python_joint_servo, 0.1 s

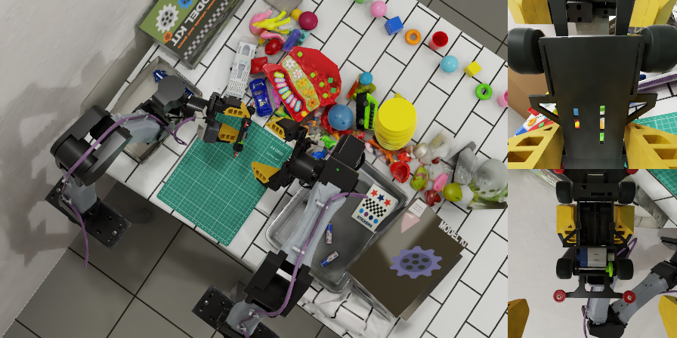R joints 6 117 96 -71 -74 53, 370 -34 207, -10 95 -28, -80 -25 -55, 93. L joints -6 114 43 64 66 37, 387 38 143, 31 -95 -4, -82 -25 -51, 41. Camera 213 -105 1422, 8 5 -100, 60 -80 1
right.servo_j([0.097, 2.051, 1.674, -1.234, -1.289, 0.919])
right.gripper.move(0.093)
left.servo_j([-0.103, 1.982, 0.748, 1.119, 1.149, 0.645])
left.gripper.move(0.041)

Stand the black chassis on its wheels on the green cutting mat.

right.servo_j([0.095, 2.041, 1.671, -1.235, -1.283, 0.915])
left.servo_j([-0.105, 1.988, 0.743, 1.161, 1.148, 0.641])
left.gripper.move(0.000)
